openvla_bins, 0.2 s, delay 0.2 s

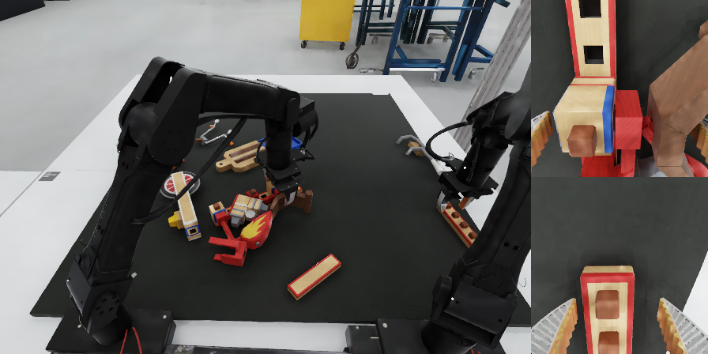R 477 69 724, 3 74 67, 99 -11 8, 50. L 31 28 725, 2 71 70, 48 61 -63, 89. Camera 566, -1 -75 -66

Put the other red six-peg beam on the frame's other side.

128 129 129 128 128 128 143 128 129 129 128 128 128 249
